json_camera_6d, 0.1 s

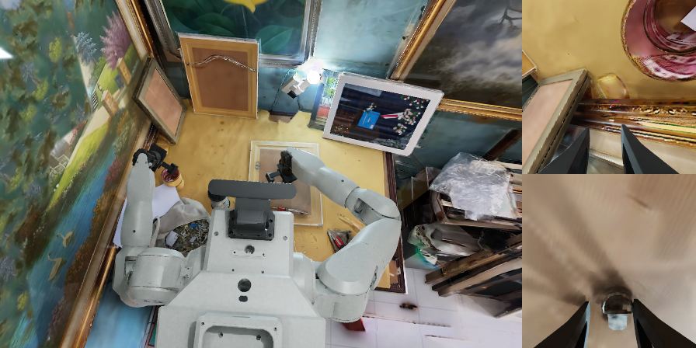R 122 31 1469, -1 50 86, -38 -80 46, 37. L -451 -78 1354, -4 -10 99, -54 84 6, 27. Camera 1325, 1 -49 -87
{"right": {"position": [0.122, 0.031, 1.469], "rotation": [-0.925, 0.324, -0.199, -0.380, -0.802, 0.461], "gripper": 0.037}, "left": {"position": [-0.451, -0.078, 1.354], "rotation": [0.842, 0.532, 0.089, -0.537, 0.841, 0.065], "gripper": 0.027}}

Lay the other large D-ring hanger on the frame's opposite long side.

{"right": {"position": [0.120, 0.033, 1.475], "rotation": [-0.921, 0.330, -0.204, -0.388, -0.809, 0.442], "gripper": 0.035}, "left": {"position": [-0.451, -0.078, 1.354], "rotation": [0.842, 0.532, 0.090, -0.538, 0.840, 0.065], "gripper": 0.028}}
